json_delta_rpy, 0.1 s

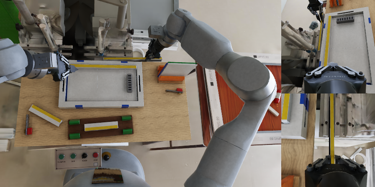R 586 -166 142, -2 24 -97, 100 7 0, 12. L 447 127 292, 29 -46 -84, -96 -12 -27, 0. Camera 142 9 1068, 27 -15 -95, 0 -99 16

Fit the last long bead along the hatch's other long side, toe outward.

{"right": {"position": {"x": 0.0, "y": -7.4, "z": 0.3}, "grip": 0.00}, "left": {"position": {"x": -3.3, "y": 15.6, "z": 2.5}, "rotation": {"roll": -0.1, "pitch": 0.1, "yaw": 0.1}}}
